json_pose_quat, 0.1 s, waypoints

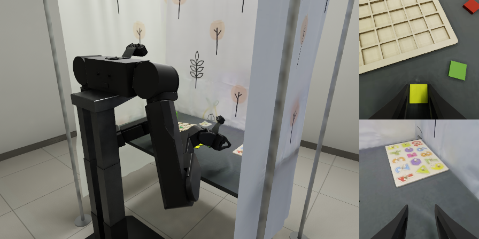R 332 -300 114, 82 -34 -45, -39 -92 0, 37. L 377 94 14, 61 -3 -79, 0 -100 3, 28. Camera -559 -776 589, 72 60 -34, 64 -77 0
{"right": {"position": [0.332, -0.300, 0.114], "rotation": [0.103, 0.835, -0.168, 0.514], "gripper": 0.037}, "left": {"position": [0.377, 0.094, 0.014], "rotation": [0.015, 0.946, 0.004, 0.323], "gripper": 0.028}}

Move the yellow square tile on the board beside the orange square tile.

{"right": {"position": [0.332, -0.301, 0.113], "rotation": [0.103, 0.835, -0.167, 0.514], "gripper": 0.038}, "left": {"position": [0.376, 0.094, 0.012], "rotation": [0.014, 0.946, 0.004, 0.325], "gripper": 0.016}}
